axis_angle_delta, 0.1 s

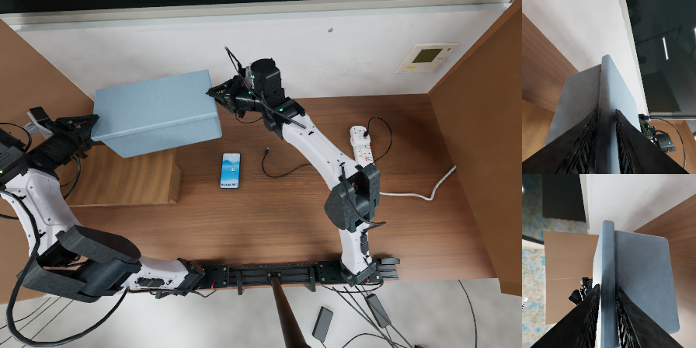R 495 151 331, 39 90 -21, -1 -23 -97, 19. L 413 476 335, 89 -36 -28, 11 -43 90, 22. Camera 60 31 803, 36 -1 -93, -4 -100 -1

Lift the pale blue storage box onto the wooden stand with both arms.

right position: -6.2 4.6 5.5; rotation: 0.34 -0.43 0.84 10.1; gripper: 0.0
left position: -6.9 -0.7 5.7; rotation: 0.34 -0.90 -0.26 9.0; gripper: 0.0
